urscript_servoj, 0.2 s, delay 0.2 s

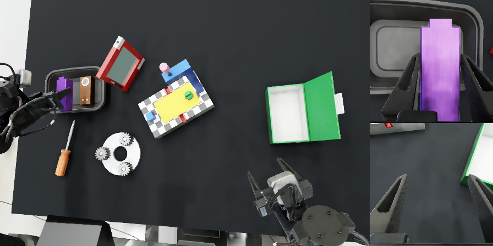R joints 17 47 -22 -14 6 -9, 261 -249 176, 72 39 -58, 44 -90 -7, 63. L joints 3 92 -67 -1 -9 -7, 466 328 114, 63 -10 -77, 4 -99 16, 40. Camera 299 -196 730, 11 22 -97, 2 -97 -22
servoj([0.2961, 0.8152, -0.3760, -0.2402, 0.0995, -0.1587]) # right
rq_move(83) # right
servoj([0.0501, 1.6021, -1.1681, -0.0160, -0.1605, -0.1269]) # left
rq_move(146) # left

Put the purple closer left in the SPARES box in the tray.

servoj([0.2715, 0.7982, -0.3809, -0.2190, 0.0840, -0.2029]) # right
rq_move(80) # right
servoj([0.1085, 1.7288, -1.2487, -0.0505, -0.0889, -0.0008]) # left
rq_move(255) # left
